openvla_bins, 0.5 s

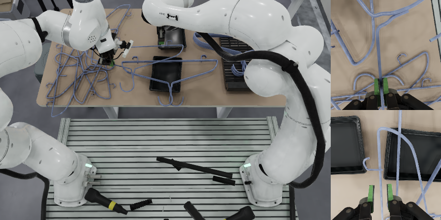R -18 -313 1030, 1 42 91, 2 91 -42, 19. L -238 -208 1026, 3 42 91, -29 87 -40, 4. Camera 945, 0 -42 -91

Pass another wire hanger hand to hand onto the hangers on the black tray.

128 139 151 128 128 128 61 128 128 128 128 128 128 0
